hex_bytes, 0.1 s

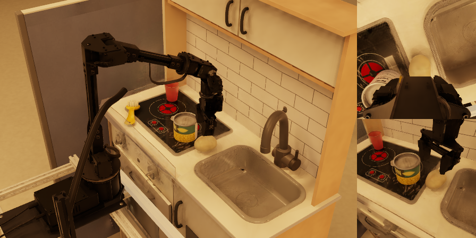R 62 693 981, 0 100 1, 23 1 -97, 51. Camera 759, 0 56 83, 100 1 0

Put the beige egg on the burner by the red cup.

8018018277F47F3849000
